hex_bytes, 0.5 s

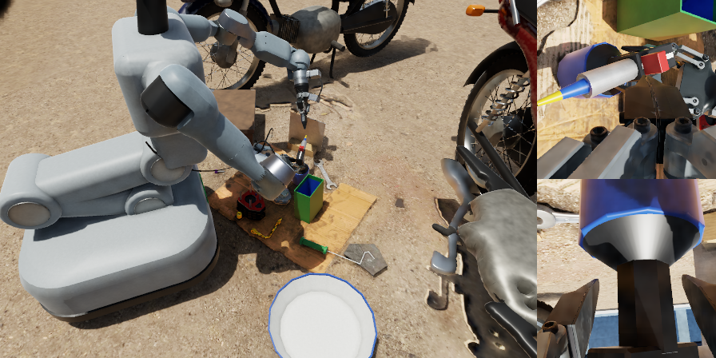R 143 992 1085, 68 54 49, -56 -4 83, 55. L 161 851 1177, 8 70 -71, -45 -61 -65, 0. Camera 1109, 0 71 71, 100 0 0

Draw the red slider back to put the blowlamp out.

7FC8078238008017F6FFF800800800800800800FFF
